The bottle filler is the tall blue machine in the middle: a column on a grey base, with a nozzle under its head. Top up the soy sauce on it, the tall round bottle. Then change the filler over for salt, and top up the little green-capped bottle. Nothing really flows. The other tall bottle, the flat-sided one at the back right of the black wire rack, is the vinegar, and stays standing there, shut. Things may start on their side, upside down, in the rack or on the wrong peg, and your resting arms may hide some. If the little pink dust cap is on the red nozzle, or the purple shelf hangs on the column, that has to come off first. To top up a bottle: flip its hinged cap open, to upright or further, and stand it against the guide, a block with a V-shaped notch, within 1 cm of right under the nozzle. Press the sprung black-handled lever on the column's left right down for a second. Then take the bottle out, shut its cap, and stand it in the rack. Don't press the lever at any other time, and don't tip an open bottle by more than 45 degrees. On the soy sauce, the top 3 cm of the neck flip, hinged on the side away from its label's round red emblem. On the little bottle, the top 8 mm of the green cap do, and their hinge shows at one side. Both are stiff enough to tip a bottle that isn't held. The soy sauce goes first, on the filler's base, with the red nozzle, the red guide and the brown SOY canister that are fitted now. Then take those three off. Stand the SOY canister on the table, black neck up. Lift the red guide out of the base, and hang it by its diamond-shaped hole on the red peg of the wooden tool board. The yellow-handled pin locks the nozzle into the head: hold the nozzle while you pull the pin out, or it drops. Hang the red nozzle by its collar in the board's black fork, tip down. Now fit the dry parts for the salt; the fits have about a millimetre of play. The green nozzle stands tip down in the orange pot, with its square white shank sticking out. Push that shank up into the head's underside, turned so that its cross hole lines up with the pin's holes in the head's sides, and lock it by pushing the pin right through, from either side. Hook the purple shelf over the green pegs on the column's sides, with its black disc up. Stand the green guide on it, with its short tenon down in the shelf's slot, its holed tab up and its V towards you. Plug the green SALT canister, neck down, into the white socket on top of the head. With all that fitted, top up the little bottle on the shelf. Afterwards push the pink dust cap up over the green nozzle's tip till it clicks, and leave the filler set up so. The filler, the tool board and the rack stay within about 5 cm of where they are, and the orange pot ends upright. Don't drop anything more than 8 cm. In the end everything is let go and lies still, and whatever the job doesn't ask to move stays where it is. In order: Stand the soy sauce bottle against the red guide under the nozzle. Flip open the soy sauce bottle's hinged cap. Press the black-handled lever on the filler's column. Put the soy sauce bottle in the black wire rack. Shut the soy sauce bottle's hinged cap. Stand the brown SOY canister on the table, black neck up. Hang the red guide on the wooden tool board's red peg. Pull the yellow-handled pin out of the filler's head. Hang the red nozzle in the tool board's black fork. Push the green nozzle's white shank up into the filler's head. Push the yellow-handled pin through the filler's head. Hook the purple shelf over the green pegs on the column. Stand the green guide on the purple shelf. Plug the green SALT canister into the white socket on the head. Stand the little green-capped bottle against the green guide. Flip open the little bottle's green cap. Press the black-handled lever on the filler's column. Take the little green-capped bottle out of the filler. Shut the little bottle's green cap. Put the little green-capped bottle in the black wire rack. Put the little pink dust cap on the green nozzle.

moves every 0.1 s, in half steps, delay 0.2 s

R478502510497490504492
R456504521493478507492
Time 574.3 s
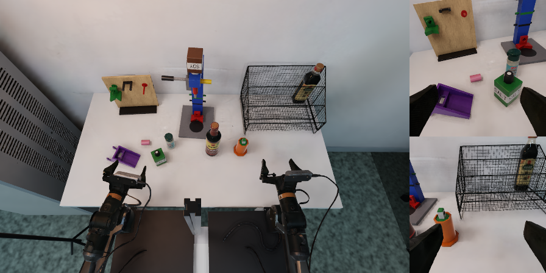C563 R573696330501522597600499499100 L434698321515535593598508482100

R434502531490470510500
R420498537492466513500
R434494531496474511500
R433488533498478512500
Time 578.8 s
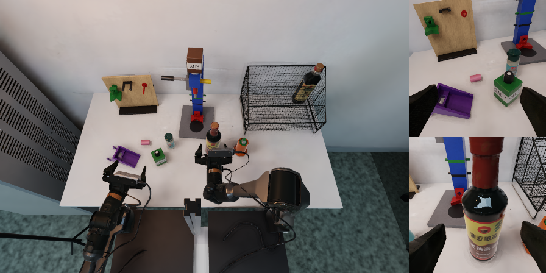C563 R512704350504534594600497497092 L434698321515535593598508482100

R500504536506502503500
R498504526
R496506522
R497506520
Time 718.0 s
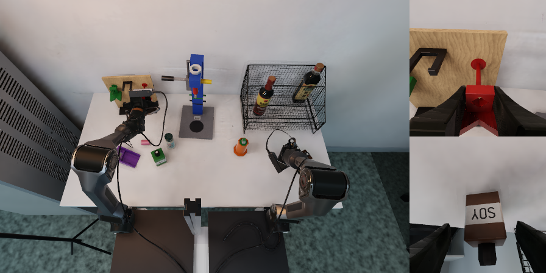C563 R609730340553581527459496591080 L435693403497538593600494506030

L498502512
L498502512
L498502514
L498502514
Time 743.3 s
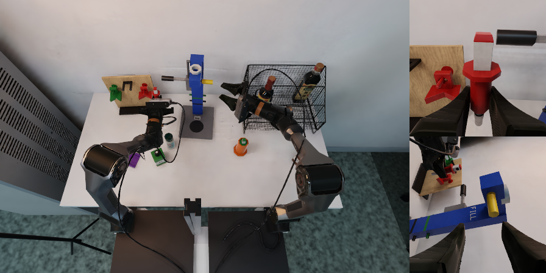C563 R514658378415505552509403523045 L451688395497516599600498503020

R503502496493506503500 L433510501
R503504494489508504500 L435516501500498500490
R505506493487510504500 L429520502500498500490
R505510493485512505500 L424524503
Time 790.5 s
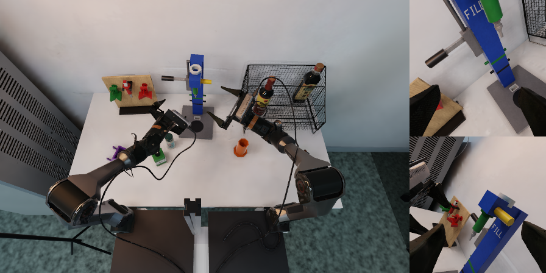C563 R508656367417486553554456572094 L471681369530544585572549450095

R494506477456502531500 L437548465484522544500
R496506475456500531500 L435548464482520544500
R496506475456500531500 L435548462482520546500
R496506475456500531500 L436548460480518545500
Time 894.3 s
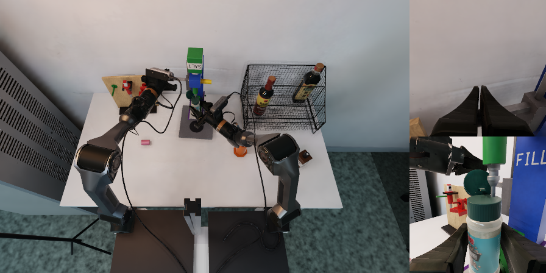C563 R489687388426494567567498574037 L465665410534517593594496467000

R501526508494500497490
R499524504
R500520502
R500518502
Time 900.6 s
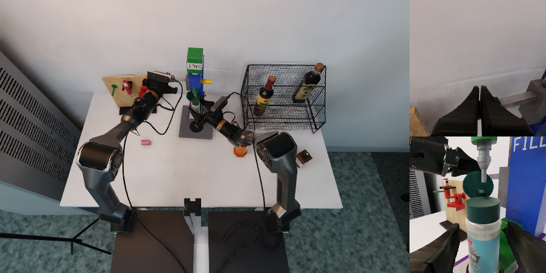C563 R489691390426496567567499574057 L465671411533521592594496467000

L496468499509500497500
L498474500507500497500
L500476500506500499500
L500482500
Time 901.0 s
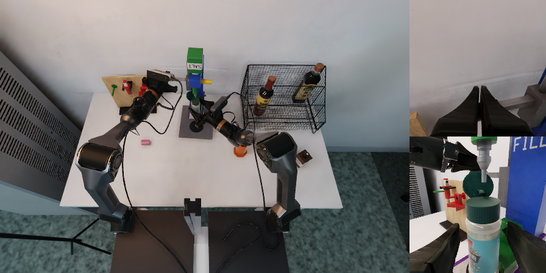C563 R489691390426496567567499574057 L465668411533519592594496467000

L500488500
L500494500
hold
hold
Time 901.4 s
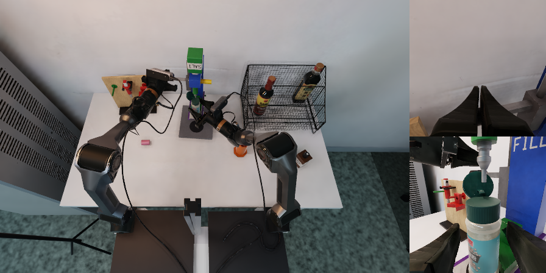C563 R489691390426496567567499574057 L465666411533518593594497467000

R500502500491506492500
R500506500484510485500
R502506500476514477500
R502506500472518477500
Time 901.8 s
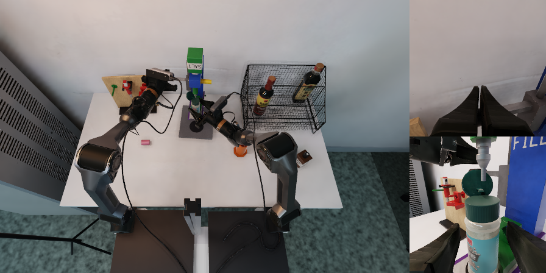C563 R489691390427501568568499573057 L465666411533517593594497467000

R504506501474518477500
R503504505477516482500
R503498505482514485500
R501496504486512487500
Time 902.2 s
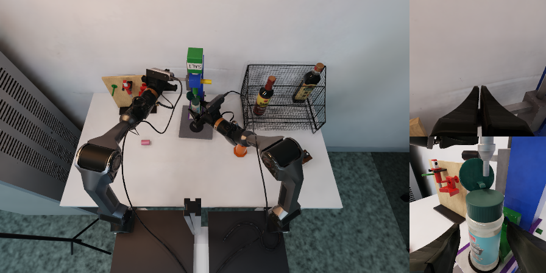C563 R489694390435522573574500567057 L465666411533517593594497467000

R499492504490508490500
R499490504493506493500
R499490504
R498488502
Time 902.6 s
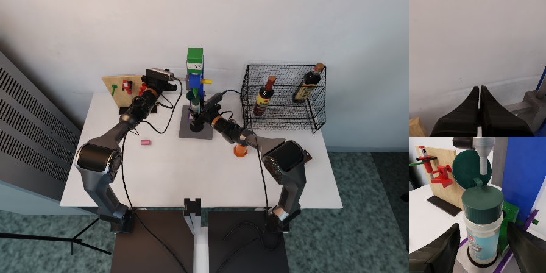C563 R490695390440532574578500563057 L465666411533517593594497467000

R498486502
R498486502
R497486504504500503464
R497488504504500503464
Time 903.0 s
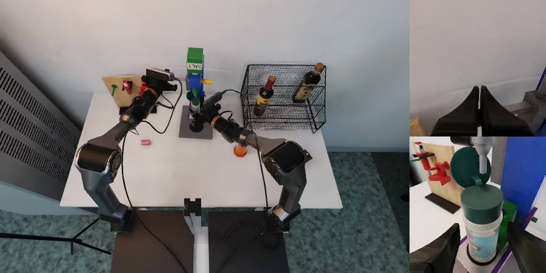C563 R490695390441533574578499562050 L465666411533517593594497467000

R498492502502500502478
R498492502502500502484
R498494502502500502484
R500494502502500500484
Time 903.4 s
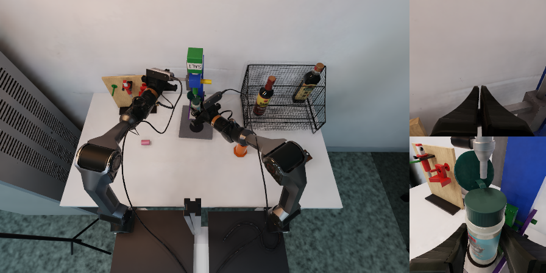C563 R490695390441533574578499563038 L465666411533517593594497467000

R500496502
R500496502
R500496500
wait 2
R497492491 L505510472499508504500
R495488483 L508520444498514510500
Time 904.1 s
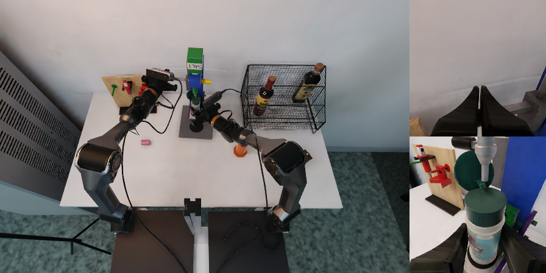C563 R490694390441533574578499563038 L465666411533517593594497467000

R495490485 L507520446498514510500
R494502475 L507540446496516511500
R494512466 L506556442494516511500
R493516458 L505568434492520513500
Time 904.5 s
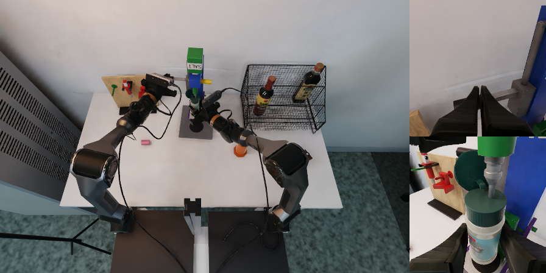C563 R488690388441530575578499562038 L466668402540518590591502459000

R494514454 L508574432490520512500
R494510452 L508574432488522512500
R494510450 L508574432488522512500
R493524448 L506574432488522510500
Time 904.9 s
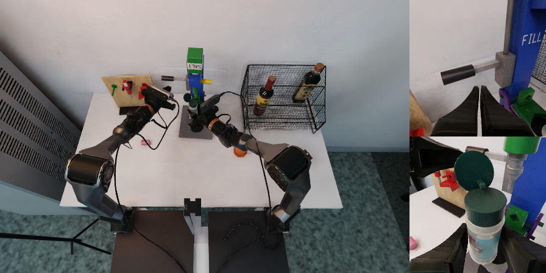C563 R487690381441531574578499563038 L467678391548525584586506449000

R493538448496498497490 L506576432488522510500
R491548448494496497490 L506576430486524510500
R491562448494496497490 L506574432486524508500
R487574447 L506572432484522507500
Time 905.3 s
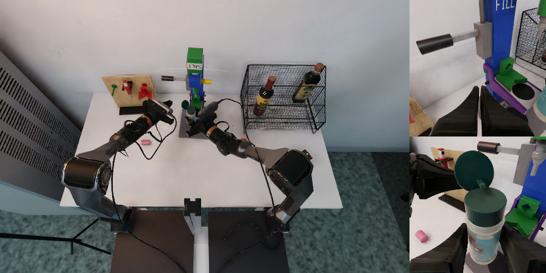C563 R485693375440532574577499563038 L468687382556531577579507440000

R487586449 L506570432484522507500
R492578462 L505556446487516506500
R494580462497500495490 L503556446485518505500
R493582458 L504562440485520505500
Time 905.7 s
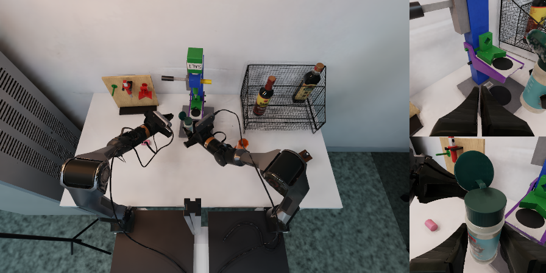C563 R482703366439532572576500565038 L469696371564537567571506430000

R493586456 L503568436483520505500
R493588456497500495490 L503570434481522505500
R498580463 L504568440481520505500
R501570470 L503562446481518505500
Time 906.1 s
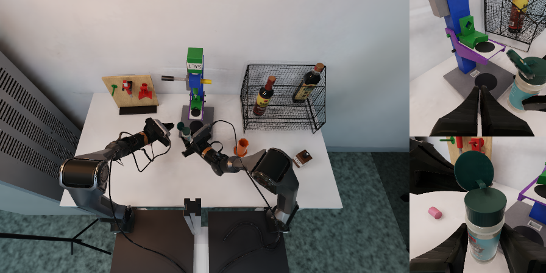C563 R479714360439532572576498565038 L470703363570542558563504422000

R504552476 L501550460485512504500
R507548483 L500544467487510504500
R508546489 L499540469487510502500
R508548489494502497490 L501538472487510502500
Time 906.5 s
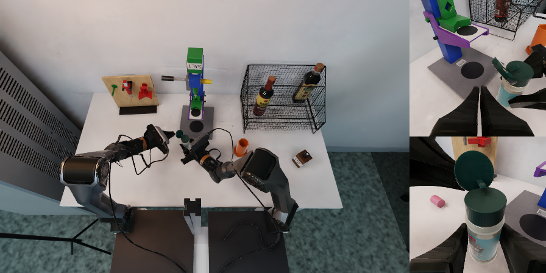C563 R479719358439532573576498565038 L470707358573545552558501418000

R508544489494502497490 L501536472487510502500
R508538489 L501532474487508502500
R508536491 L500530478487506502500
R507536493 L499530480487506502500
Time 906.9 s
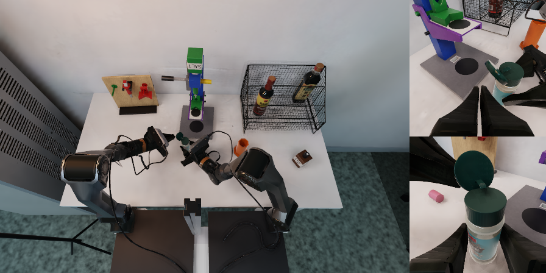C563 R479723357440532573577498564038 L471709356575546548554500416000

R507536493 L499528482487506502500
R507530493 L499526484489504502500
R505524493 L498522487492502501500
R505518493 L497520491492502501500
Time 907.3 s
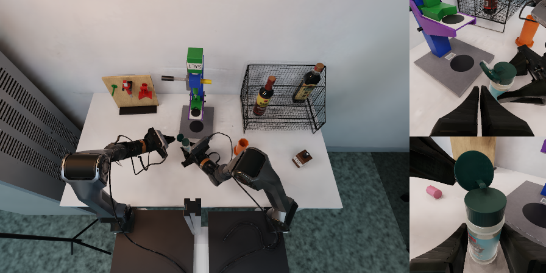C563 R479727357440533573577498564038 L471710354576548544551499414000

R505518493 L497518491492502501500
R505518493 L497518491492500501500
R505518493 L499514494
R503514492 L499510496
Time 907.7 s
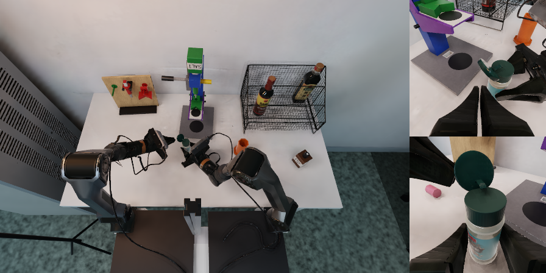C563 R479727357440533573577498563038 L471711354576549543550497414000

R503510494 L499506496
R503508494 L498504498
R503506496 L498504498
L498504498
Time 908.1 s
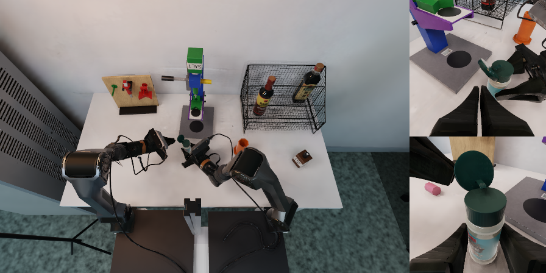C563 R480728357441534573577499563038 L470712354576549542551496414000

hold
hold
hold
hold
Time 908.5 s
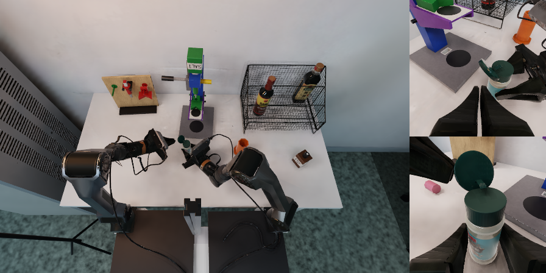C563 R480729357440534573577499564038 L470712353576550542551496414000

R500502500 L512508510
R500504500 L525514519502502502500
R500504500 L528516525
L527510529
L521506528
L518502523
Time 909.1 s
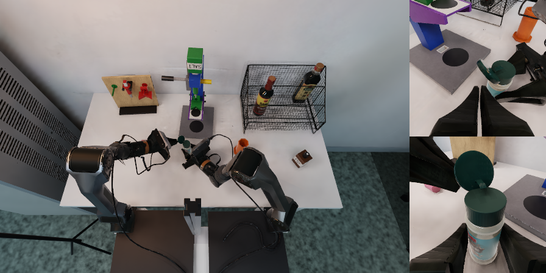C563 R480729357441534573577499564038 L474716355576551541550494414000

L513498519
L508496514
L508482510
L511470506
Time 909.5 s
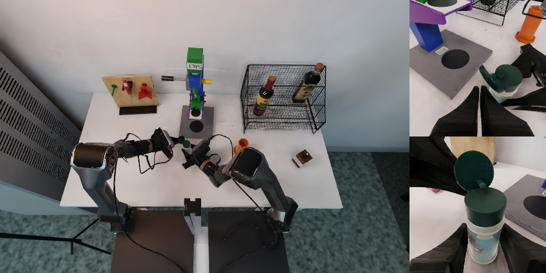C563 R480729357441534573577499564038 L476717357576551541550495414000

L516460503
L520452499506502499500
L527456495506502499500
L534458492506504499500
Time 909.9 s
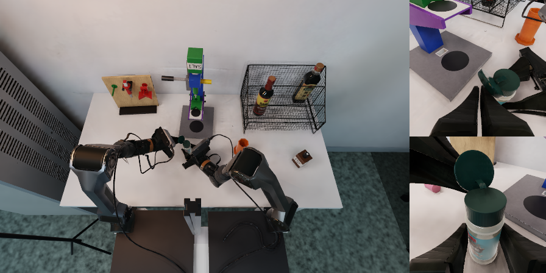C563 R480729357440534573577499563038 L477714356575552541551494414000

L539464488506504499500
L543470485507504497500
L539474486507504497500
L540482483505506495500
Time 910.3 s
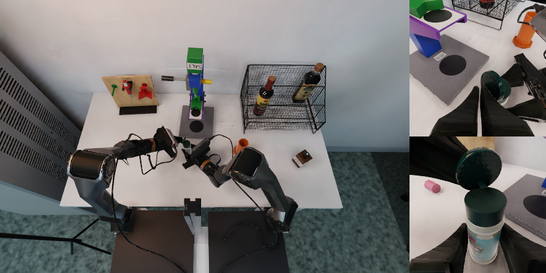C563 R480729357441534573577500563038 L479712356573553543552496415000

L542486479505508495500
L543490475505510495500
R496500499 L544492471503512494500
R494500499 L544498469503514494500
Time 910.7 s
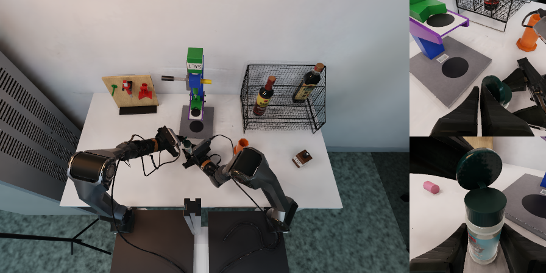C563 R481729357441534573578501562038 L481711357571553546556497417000

R492500497 L542502469503514494500
R492502497503496496490 L542506469503516494500
R492502497503496496490 L542506469501516494500
R492500497503496496490 L540504466499518496500
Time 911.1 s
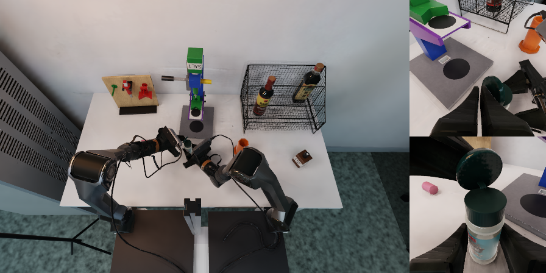C563 R481729357442534574579501562038 L481711357571551549557499418000

R490500496503496494490 L541504464499518496500
R490500496503496494490 L539504464499518496500
R490500496503496494490 L539504464499518496500
R490500496503496496490 L539504464499518496500
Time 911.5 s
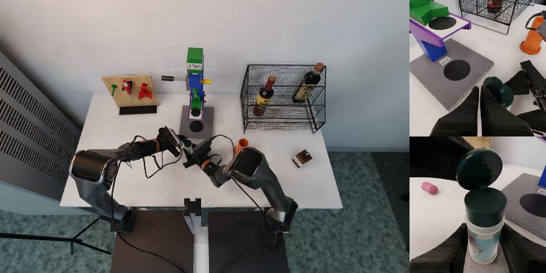C563 R481729357442534574579501562038 L482712357571551549557499418000

R490502496503496496490 L539504464499518496500
R490500496503496496490 L539504464499518496500
R490500496503496496490 L539504464499516496500
R490500496503496496490 L539504464499516496500
R490500496503496496490 L523502472498518498500
R490500496503494496490 L508500479498518498500
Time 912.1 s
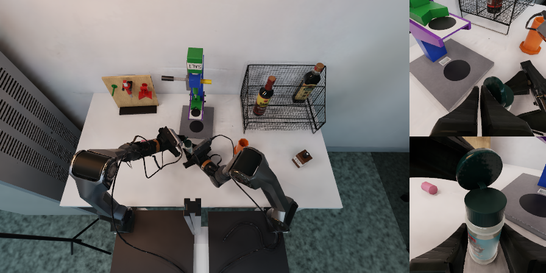C563 R481729357442534574579501562038 L482712357571551549557499418000

R490500496503496496490 L501494482496518497500
R492500499 L498490487498514498500
R494500499 L504482489498512498500
R496500501 L508472491501508496500
